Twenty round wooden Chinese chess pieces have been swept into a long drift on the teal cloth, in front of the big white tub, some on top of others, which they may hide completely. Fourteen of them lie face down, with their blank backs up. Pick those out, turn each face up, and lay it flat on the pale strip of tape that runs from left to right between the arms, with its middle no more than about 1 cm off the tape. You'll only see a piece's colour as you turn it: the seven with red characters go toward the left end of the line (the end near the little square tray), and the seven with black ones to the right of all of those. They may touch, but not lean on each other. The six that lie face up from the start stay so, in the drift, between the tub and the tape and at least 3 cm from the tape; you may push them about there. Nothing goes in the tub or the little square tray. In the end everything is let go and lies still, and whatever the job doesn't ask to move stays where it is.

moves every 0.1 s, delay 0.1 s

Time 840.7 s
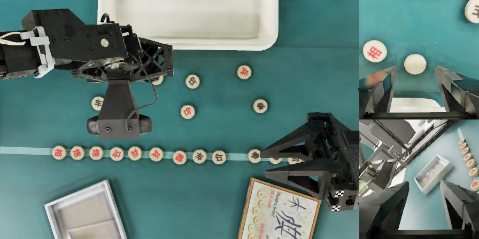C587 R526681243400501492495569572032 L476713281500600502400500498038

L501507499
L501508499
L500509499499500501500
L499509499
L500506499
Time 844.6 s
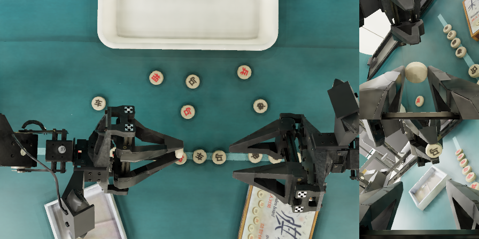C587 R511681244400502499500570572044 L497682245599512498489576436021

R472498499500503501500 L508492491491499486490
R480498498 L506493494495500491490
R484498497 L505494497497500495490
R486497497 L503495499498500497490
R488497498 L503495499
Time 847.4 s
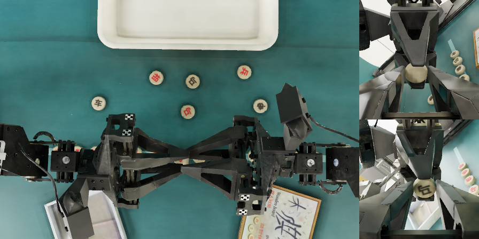C587 R497681243400501501502569572021 L499680243600500498499571429025

L500499500500500500511
hold
hold
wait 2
R502499500 L485499499
R504499500 L470499500
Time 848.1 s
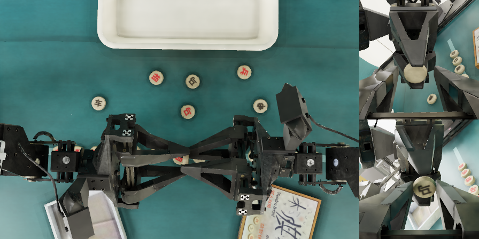C587 R497681244400501501502569572021 L498680243600500498499571429035

R508504500504498487490 L452488502500501500510
R511507500507495475490 L442479505500502500510
R514511501508493466490 L443464509500502500506
R516515502508493464490 L448455511
R516515502508494464490 L454451514
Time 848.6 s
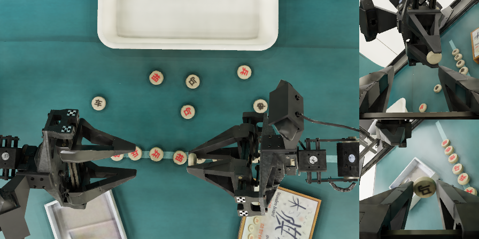C587 R501684243407536496519559578021 L477667244600498495498570429045

R515515501509495464490 L458451516
R516516502508495464490 L462457515501498503500
R515516502508495464490 L466461514501497503500
R516517499505494464490 L472470511501498504500
R516517499504494464490 L478474510500498503500
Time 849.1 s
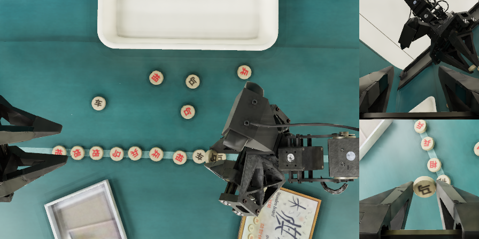C587 R508692244440580497537532587021 L460644249600498496499571430045

R516520501504494463490 L485478508
R516521502505493463490 L490484506
R515521502504493470490 L495490505
R514520502503493477490 L498492505
R513524502502496483490 L501496504
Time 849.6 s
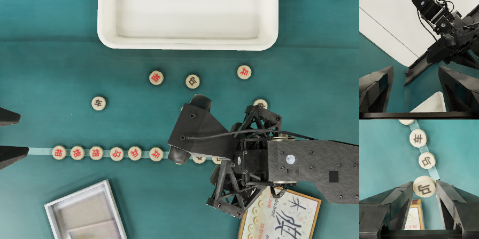C587 R516701244485599498536508593021 L454637251600498497499571429045

R513528502501499486490 L503498504
R509523502501500490490 L505500503
R506519501501500493490 L505500503
R502514501500501496490 L505500502
R501513501 L505500503
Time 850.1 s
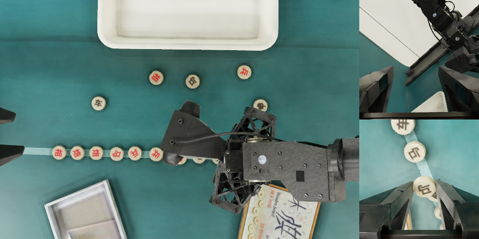C587 R520710244499600499535501594021 L453636252600498497499571430045

R500512501 L504500502
R500511500500500499490 L502502501
R501511501
R501509501
R503509501500501498490
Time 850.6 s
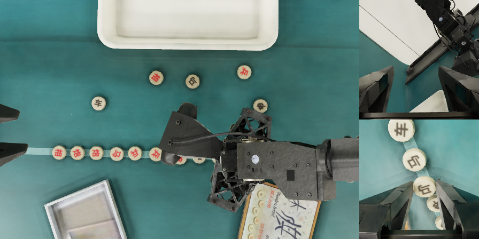C587 R519714244499600499535501594021 L454637252600499498499571430045

R503507501
R503505500500501498514
R502503500500501498511
R502502500500501498507
R501501501
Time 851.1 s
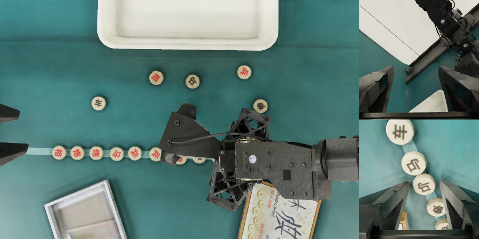C587 R519716244501600499535501594032 L454637252600499498499571430045

hold
hold
hold
hold
hold
